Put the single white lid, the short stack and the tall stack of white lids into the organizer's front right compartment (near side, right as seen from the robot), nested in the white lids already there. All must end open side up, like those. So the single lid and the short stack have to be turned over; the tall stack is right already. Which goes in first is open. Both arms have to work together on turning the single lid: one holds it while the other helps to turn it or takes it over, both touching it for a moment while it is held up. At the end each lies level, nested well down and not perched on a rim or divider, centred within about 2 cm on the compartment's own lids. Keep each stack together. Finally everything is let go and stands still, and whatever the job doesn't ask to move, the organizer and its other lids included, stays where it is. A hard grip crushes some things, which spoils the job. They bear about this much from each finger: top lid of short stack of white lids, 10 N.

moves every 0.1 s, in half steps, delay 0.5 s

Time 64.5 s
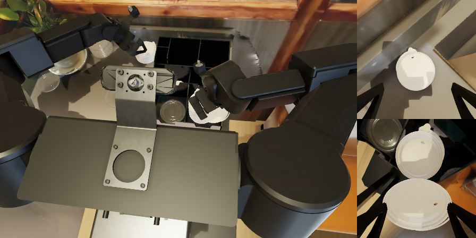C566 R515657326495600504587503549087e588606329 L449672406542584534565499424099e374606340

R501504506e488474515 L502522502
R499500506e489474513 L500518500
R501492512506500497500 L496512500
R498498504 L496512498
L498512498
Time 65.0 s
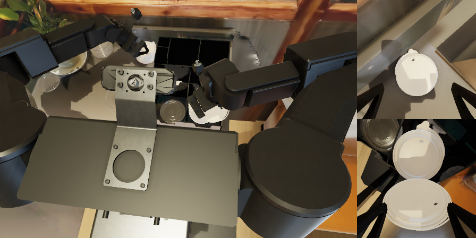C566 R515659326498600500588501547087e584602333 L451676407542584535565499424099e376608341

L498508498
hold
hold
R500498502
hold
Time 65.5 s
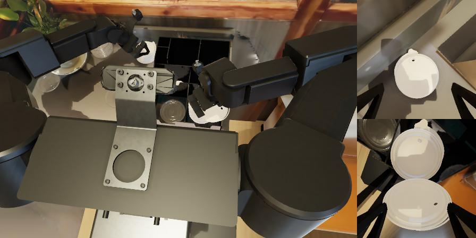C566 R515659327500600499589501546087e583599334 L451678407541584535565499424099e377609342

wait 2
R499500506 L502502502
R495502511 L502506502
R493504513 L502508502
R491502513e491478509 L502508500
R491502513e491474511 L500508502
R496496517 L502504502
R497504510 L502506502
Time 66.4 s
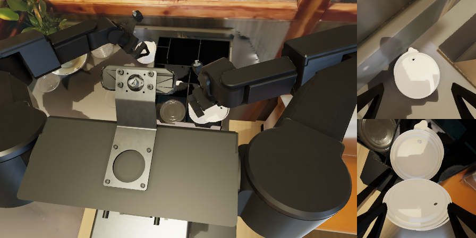C566 R515660327500600499589500546087e583599335 L451679407541585534565499424099e377609342

R495506509 L502506502
R493506511 L500508502
R491506511e491488507 L500508500
R493506511e493488507 L500508502
R496500515 L502506500
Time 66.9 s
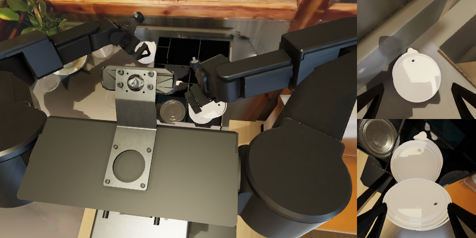C566 R513660330500600499589500545087e581596337 L451681408541585534565499424099e379610343

R495502513 L502504502
R493504513 L502504502
R494504515 L500506502
R492506515 L500508500
R491506513 L500508500
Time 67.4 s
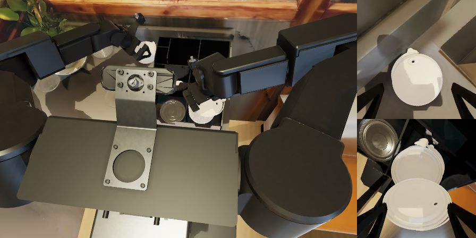C566 R512662333500600498589500545087e579595338 L452682408541585534565499424099e380611343

R493504509 L502506502
R493506509 L502506502
R493508509e492496505 L504508502
R491510509e492498505 L502512502
R498506504 L502508502
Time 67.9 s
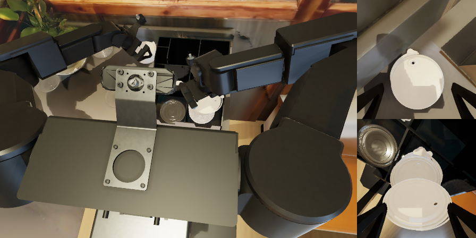C566 R511663336501600499589500546087e578595338 L452684408541585534565499424099e381612343

R497506506 L500508502
R498510504 L500506504
R498510504 L502508502
R498514498 L502508500
R498518496 L502508500
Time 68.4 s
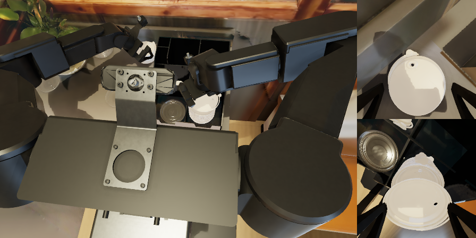C566 R509665338500600498589501545087e577595339 L453686409541585534565499424099e382613344

R499516494 L500506502
R499518490 L502508502
R499520490 L502510504
R499522490 L504512502
R499520490 L502512504
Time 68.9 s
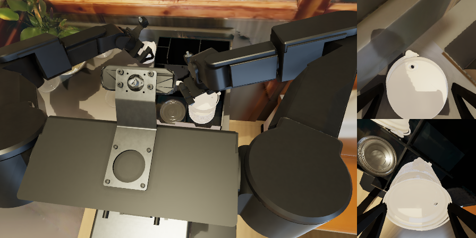C566 R509666340500600500589499545087e576595340 L453688409541585534565499424099e383614345

R499520488 L502512504
R499520490 L502514504
R499516488 L500510502
R499512490
R499510490
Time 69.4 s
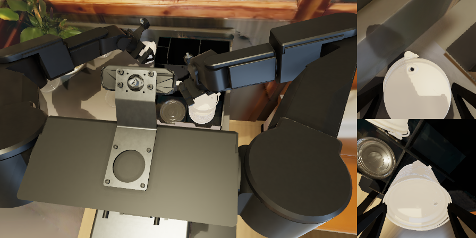C566 R509668341501600501589499545087e576596340 L454690410541585534565499424099e385615345

R499510490
R499510488
R499510490
R499506492
hold
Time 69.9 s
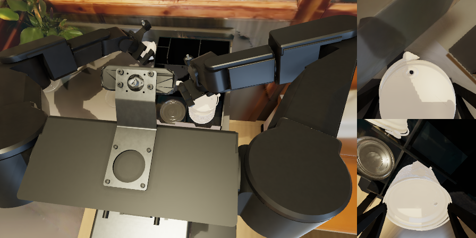C566 R509670341501600501589499545087e576597339 L455693411541585534565499424099e386616346

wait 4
R500498500500500500514 L498496500502500500495
R500498500500500500507 L498498500502500500495
L500498498500500500495
L502498498500500500495
L500498498500500500495
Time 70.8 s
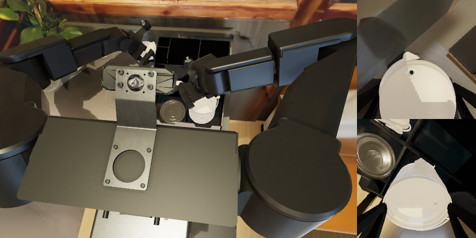C566 R509671340500600499589500545087e576599339 L455693411541585534565499424099e386616346

L500498498500500500495
hold
hold
hold
R500482500
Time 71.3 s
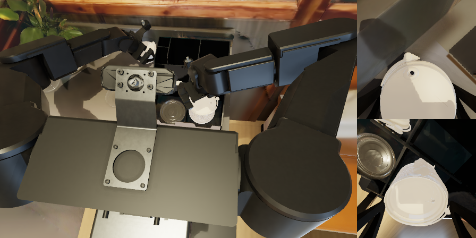C566 R509671340500600499589500545095e576599339 L455693411541584535565500424090e386616346

R500468500
R498470502
R495462507
R497458506
R495456509
R497464506
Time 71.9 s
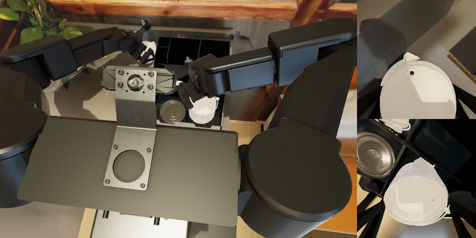C566 R509671339501600498589500545095e576599339 L455693411541584535565500424089e386616346

R496468504
R496468504
R494466505
R497466506
R496470504
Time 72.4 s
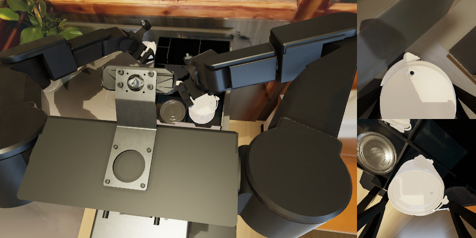C566 R509666339501600498589500545095e576596340 L455693411541584535565500424089e386616346

R496476504
R496480502
R496482504
R496482504
R498482504
